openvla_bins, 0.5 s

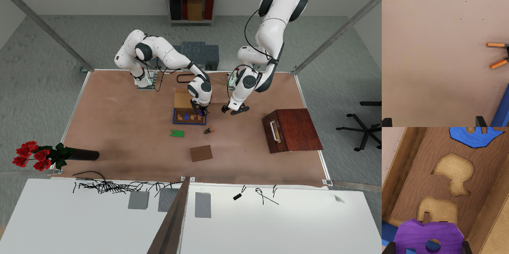R 101 -136 1034, 1 33 94, -35 -88 31, 66. L 305 -132 905, 2 31 95, -95 30 -8, 79. Camera 1063, -1 -31 -95

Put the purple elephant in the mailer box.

136 126 135 128 131 137 71 128 128 128 128 128 128 231
